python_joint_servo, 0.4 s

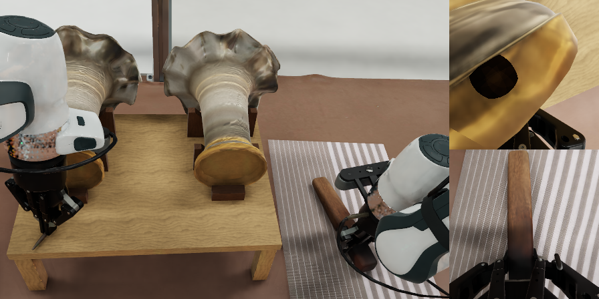R joints 12 16 2 -150 -8 175 9, 446 -400 17, 14 3 -99, 23 -97 0, 42. L joints -19 15 -22 -118 6 124 -16, 410 177 154, -14 8 -99, -48 -88 0, 6. Camera -13 -26 812, 67 -11 -74, -7 -99 9
right.servo_j([0.203, 0.284, 0.040, -2.616, -0.133, 3.059, 0.154])
right.gripper.move(0.042)
left.servo_j([-0.332, 0.268, -0.387, -2.066, 0.098, 2.160, -0.275])
left.gripper.move(0.006)

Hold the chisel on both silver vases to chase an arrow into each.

right.servo_j([-0.171, 0.133, 0.421, -2.651, 0.190, 2.949, -0.166])
right.gripper.move(0.002)
left.servo_j([-0.317, 0.184, -0.402, -2.072, 0.049, 2.106, -0.234])
left.gripper.move(0.000)
